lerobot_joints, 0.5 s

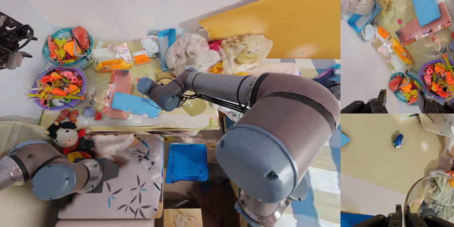R joints 132 -54 97 -110 -117 -156, 389 -56 179, 3 -58 -81, 40 -74 54, 7. L joints 57 -130 120 -111 -64 -86, 408 454 606, 64 13 -76, -70 52 -49, 53. Camera 73 16 942, 32 -1 -95, 0 -100 1
{"right_j1.pos": 131.9, "right_j2.pos": -53.6, "right_j3.pos": 97.1, "right_j4.pos": -110.0, "right_j5.pos": -117.2, "right_j6.pos": -156.1, "right_grip.pos": 8, "left_j1.pos": 56.9, "left_j2.pos": -129.6, "left_j3.pos": 120.1, "left_j4.pos": -111.3, "left_j5.pos": -63.5, "left_j6.pos": -85.9, "left_grip.pos": 60}

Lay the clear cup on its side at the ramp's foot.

{"right_j1.pos": 139.0, "right_j2.pos": -39.4, "right_j3.pos": 80.0, "right_j4.pos": -94.5, "right_j5.pos": -112.4, "right_j6.pos": -181.3, "right_grip.pos": 0, "left_j1.pos": 56.9, "left_j2.pos": -129.6, "left_j3.pos": 120.1, "left_j4.pos": -111.3, "left_j5.pos": -63.5, "left_j6.pos": -85.9, "left_grip.pos": 60}
